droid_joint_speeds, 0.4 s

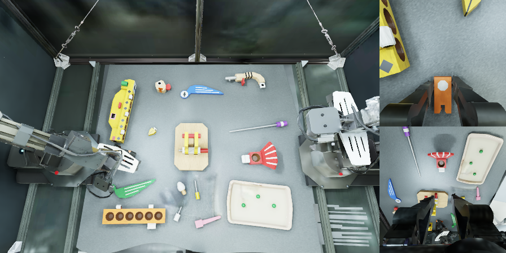R joints -1 -37 18 0 92 -2, -5 -261 315, 1 29 -96, -100 -4 -2, 24. L joints -13 -10 62 26 37 79, 20 258 14, 25 -10 -96, -40 -92 -1, 23. Camera -146 29 828, 32 1 -95, 1 -100 0

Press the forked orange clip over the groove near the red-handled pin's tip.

[0.00, 0.00, 0.00, 0.00, 0.00, 0.00, 0.59, 0.00, -0.21, -0.07, -0.13, 0.26, 0.17, 1.00]
